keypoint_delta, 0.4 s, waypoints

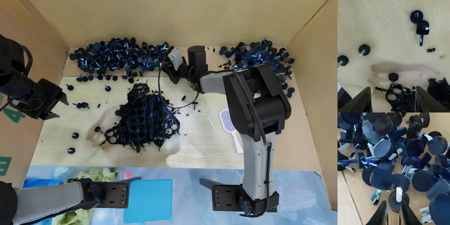R -26 581 422, -78 41 48, 53 1 85, 14. L -354 458 179, -2 100 1, 47 0 88, 44. Camera 607, -1 94 34, 100 1 0

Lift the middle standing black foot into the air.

R501500505497501496502502504 L500500500502500504498500496
